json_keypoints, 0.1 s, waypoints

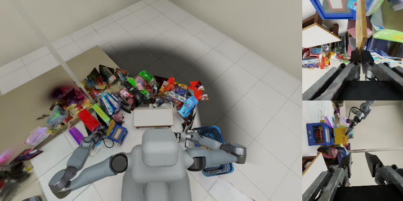R 257 -67 369, 18 98 0, 0 0 100, 30. L 365 441 284, 69 -34 -64, 43 90 -1, 4. Camera -85 35 1647, 47 -1 -88, -3 -100 -1
{"right": {"points": [236.2, -185.2, 369.2, 257.2, -67.0, 344.3, 257.3, -67.1, 394.5]}, "left": {"points": [282.5, 480.9, 360.7, 370.5, 451.3, 283.8, 360.4, 430.0, 284.1]}}

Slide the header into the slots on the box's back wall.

{"right": {"points": [235.1, -184.4, 370.7, 257.7, -66.6, 345.1, 257.6, -66.4, 395.5]}, "left": {"points": [283.6, 484.3, 353.0, 370.4, 452.6, 275.8, 361.9, 434.6, 276.2]}}
